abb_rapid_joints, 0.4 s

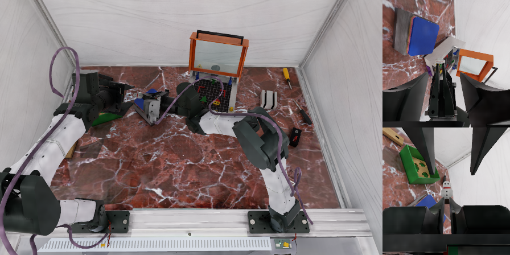R joints 43 124 79 41 -30 -55, 409 163 182, 28 96 -6, 59 -12 80, 9. L joints -5 77 58 -19 8 -84, 389 215 217, 77 -21 -60, 58 -16 80, 57. Camera -120 2 857, 51 -1 -86, 0 -100 1
T_ROB_R: MoveAbsJ [42.8,123.6,79.1,40.5,-30.4,-55.2], vmax, fine, tool0;
T_ROB_R: g_MoveTo 8.7;
T_ROB_L: MoveAbsJ [-5.4,76.6,57.8,-18.5,8.3,-83.6], vmax, fine, tool0;
T_ROB_L: g_MoveTo 56.7;

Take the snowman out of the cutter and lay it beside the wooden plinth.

T_ROB_R: MoveAbsJ [43.3,123.4,79.4,42.8,-28.9,-54.9], vmax, fine, tool0;
T_ROB_R: g_MoveTo 0.0;
T_ROB_L: MoveAbsJ [-6.0,76.6,57.2,-17.0,7.7,-83.5], vmax, fine, tool0;
T_ROB_L: g_MoveTo 57.4;
